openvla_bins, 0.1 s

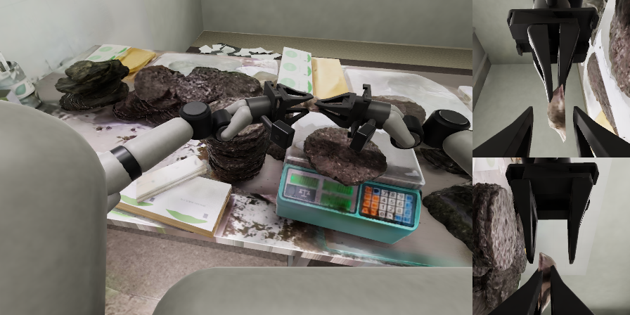R 184 -117 522, -94 -23 24, -1 -70 -71, 6. L 154 -119 520, 97 -16 17, -1 69 72, 35. Base. Camera 628, 0 -70 -72

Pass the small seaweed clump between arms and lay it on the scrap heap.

134 129 127 128 129 128 10 115 132 130 126 125 127 126 128 128 128
